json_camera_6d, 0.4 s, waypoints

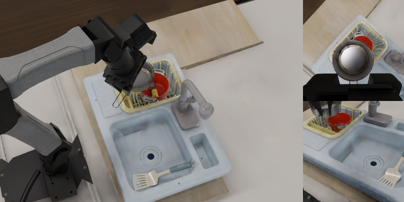R -72 -26 1038, 18 23 96, 88 40 -26, 17. Camera 1041, 0 -52 -85
{"arm": {"position": [-0.072, -0.026, 1.038], "rotation": [0.440, -0.888, 0.135, 0.880, 0.397, -0.259], "gripper": 0.017}}

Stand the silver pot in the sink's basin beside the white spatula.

{"arm": {"position": [0.000, 0.102, 0.977], "rotation": [0.129, -0.977, 0.167, 0.991, 0.122, -0.055], "gripper": 0.000}}
